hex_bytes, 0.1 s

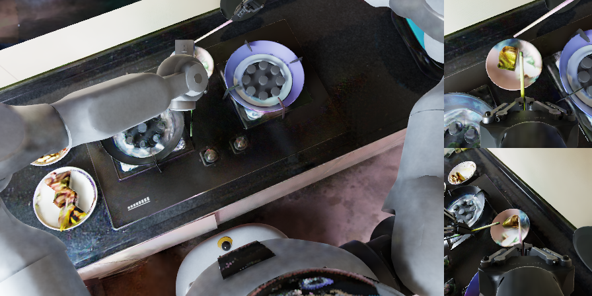R 30 774 594, -59 80 -12, 16 26 95, 5. L -80 859 436, 0 91 42, 100 1 -2, 4. Camera 952, 0 96 28, 100 0 0

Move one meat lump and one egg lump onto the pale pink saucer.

800800800800800800FFF7667AF74B7C780B880FFF
